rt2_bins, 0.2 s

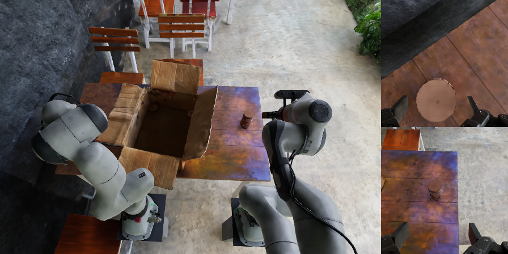R 356 -338 399, 50 -1 -87, 3 -100 3, 87. L 390 706 98, 18 23 -96, 81 -58 1, 86. Camera -188 20 1242, 49 2 -87, 5 -100 0

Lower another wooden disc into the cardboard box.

0 128 128 128 128 128 128 1 128 128 127 128 128 128 3
